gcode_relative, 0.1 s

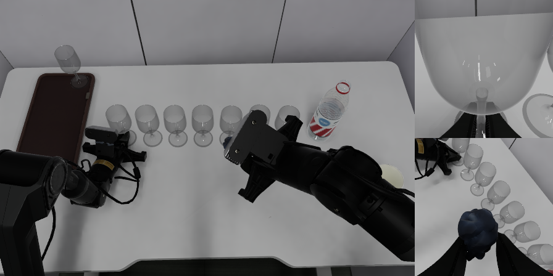R 261 -61 327, 54 42 -73, 79 -55 26, 24. L 451 227 26, 89 -16 -43, -18 -98 0, 7. Camera -4 1 866, 47 0 -88, 0 -100 0

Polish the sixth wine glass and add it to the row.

T1 G91 G1 X0.0 Y0.0 Z0.0 A0.0 B0.0 C0.0 S0.0
T2 G91 G1 X-0.3 Y-0.3 Z0.5 A0.0 B0.0 C0.0 S0.0
